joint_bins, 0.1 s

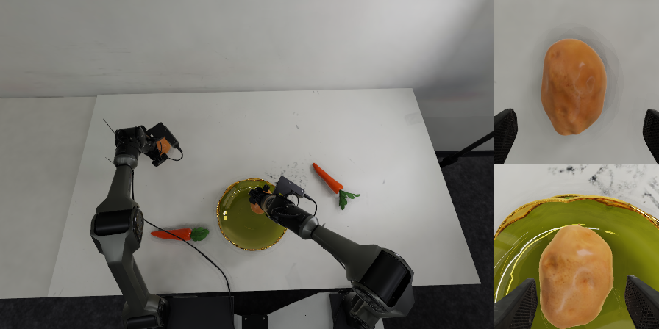R joints 45 104 -69 -18 42 89, 316 -44 89, 36 8 -93, -48 -84 -26, 67. L joints 6 128 -109 -2 56 59, 529 351 85, 35 4 -94, -74 -60 -30, 95. Camera 76 28 941, 40 -1 -91, -3 -100 0

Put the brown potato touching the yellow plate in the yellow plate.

113 129 126 135 132 91 168 128 136 124 127 125 126 244
